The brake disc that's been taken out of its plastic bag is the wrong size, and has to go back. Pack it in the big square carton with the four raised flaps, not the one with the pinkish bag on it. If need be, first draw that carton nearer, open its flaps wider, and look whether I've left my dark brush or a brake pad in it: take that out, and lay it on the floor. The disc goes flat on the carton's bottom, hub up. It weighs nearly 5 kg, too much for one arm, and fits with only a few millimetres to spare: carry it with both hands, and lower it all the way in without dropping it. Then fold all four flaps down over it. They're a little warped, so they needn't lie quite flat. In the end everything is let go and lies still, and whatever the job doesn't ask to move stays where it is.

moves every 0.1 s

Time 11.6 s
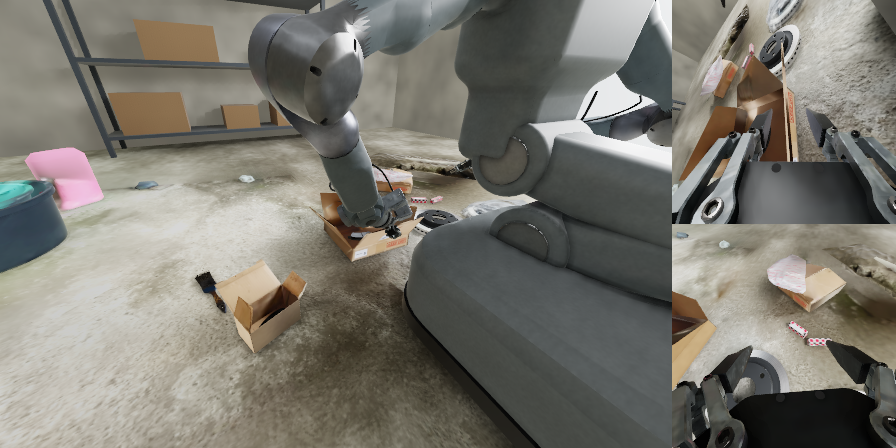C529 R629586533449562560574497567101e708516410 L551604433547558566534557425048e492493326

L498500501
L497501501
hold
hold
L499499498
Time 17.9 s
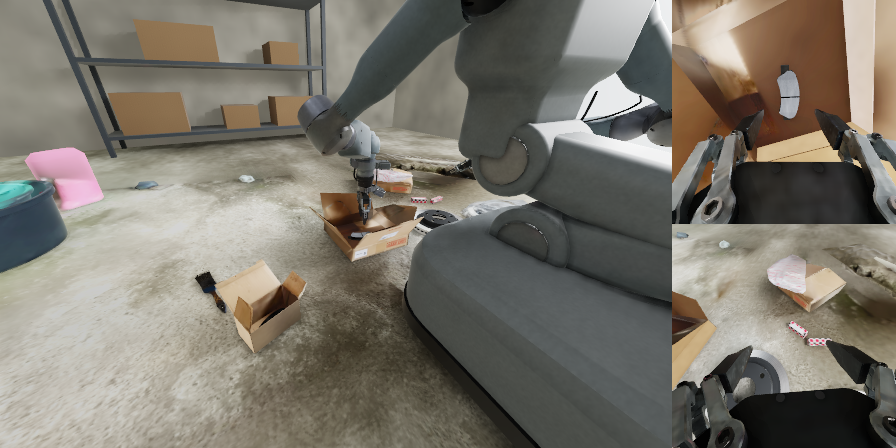C529 R629586533449562560574497567101e708516410 L525621475500600501512501401071e494518394

L500533496
L500528496499498500500
L499517497
L499514497
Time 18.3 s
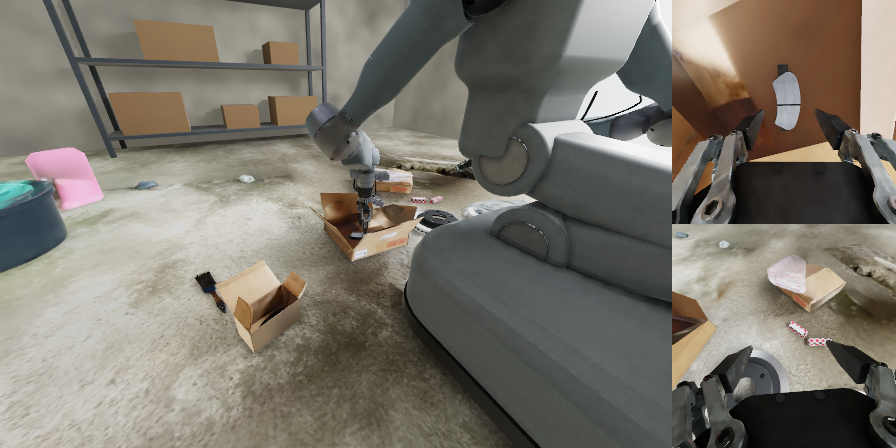C529 R629586533449562560574497567101e708516410 L525629474500600500514500401071e497521395

L499513499
L501513498
L500509498
L500507498
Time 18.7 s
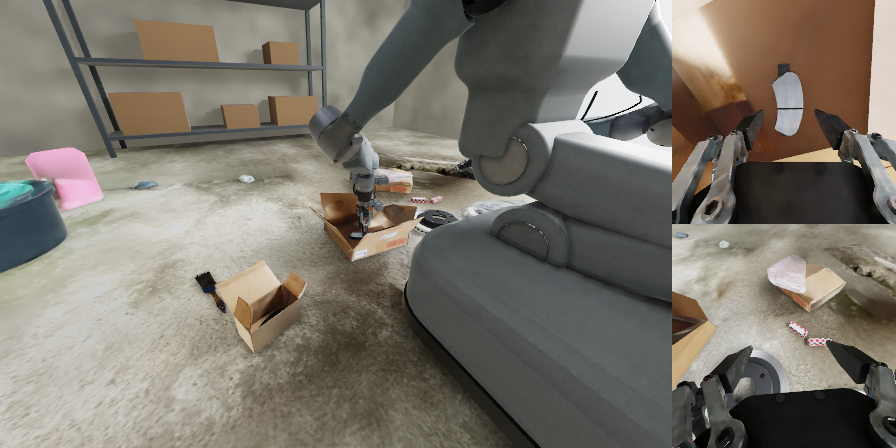C529 R629586533449562560574497567101e708516410 L525634474500600500514500401071e499522395

L500508498
L501509499
L501507498
L500506498
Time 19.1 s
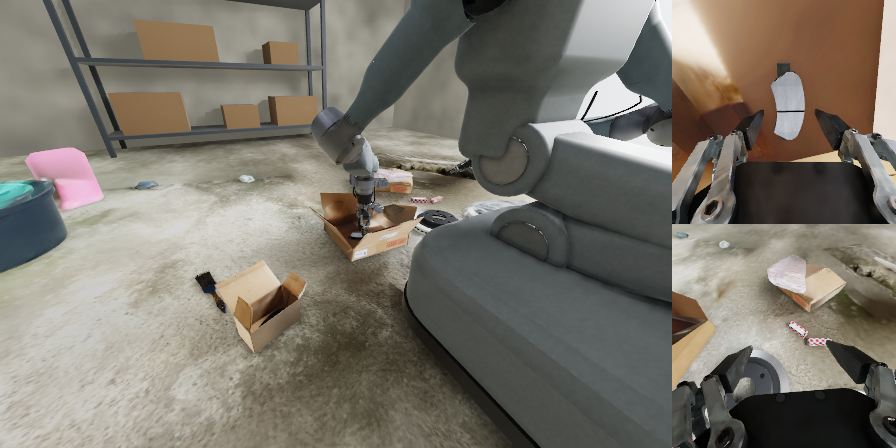C529 R629586533449562560574497567101e708516410 L525636474500600500514500401071e500523396

L500506499
L501504499
L501502498
L501501498
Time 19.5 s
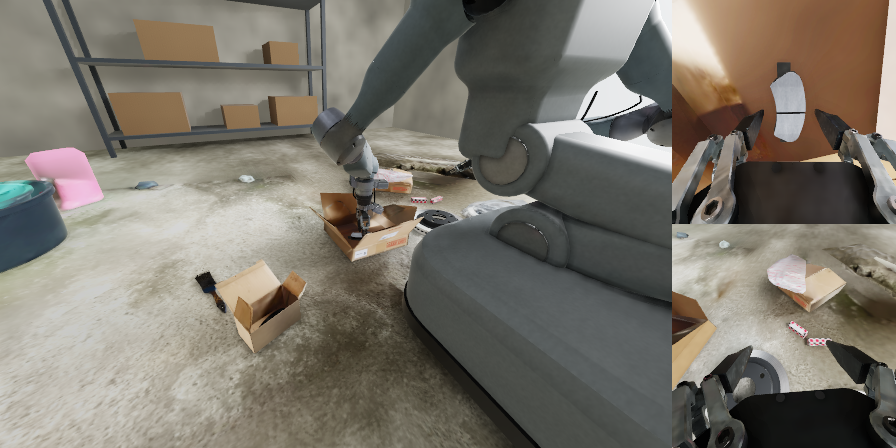C529 R629586533449562560574497567101e708516410 L525638474500600500514500401071e501524396

hold
hold
hold
L500500500500500500460
